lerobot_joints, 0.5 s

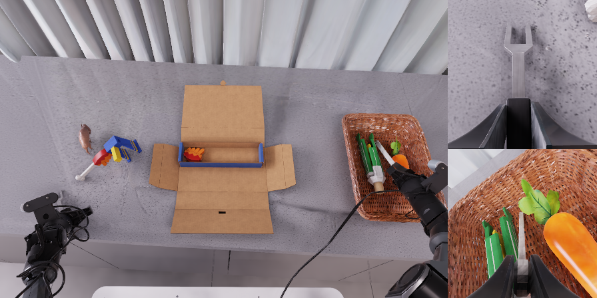R joints -46 94 -51 89 40 -82, 377 -484 85, 89 3 -46, -25 -81 -53, 11. L joints 25 70 -29 14 22 -19, 245 427 21, 49 33 -81, 51 -86 -5, 18. Camera -3 -10 854, 49 0 -87, 1 -100 0
{"right_j1.pos": -45.5, "right_j2.pos": 94.5, "right_j3.pos": -50.8, "right_j4.pos": 89.4, "right_j5.pos": 40.0, "right_j6.pos": -81.8, "right_grip.pos": 11, "left_j1.pos": 25.1, "left_j2.pos": 69.6, "left_j3.pos": -29.2, "left_j4.pos": 14.3, "left_j5.pos": 21.8, "left_j6.pos": -18.8, "left_grip.pos": 18}

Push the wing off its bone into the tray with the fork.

{"right_j1.pos": -45.4, "right_j2.pos": 94.6, "right_j3.pos": -50.6, "right_j4.pos": 89.8, "right_j5.pos": 39.8, "right_j6.pos": -82.5, "right_grip.pos": 27, "left_j1.pos": 24.8, "left_j2.pos": 71.5, "left_j3.pos": -29.2, "left_j4.pos": 11.6, "left_j5.pos": 18.1, "left_j6.pos": -18.3, "left_grip.pos": 42}
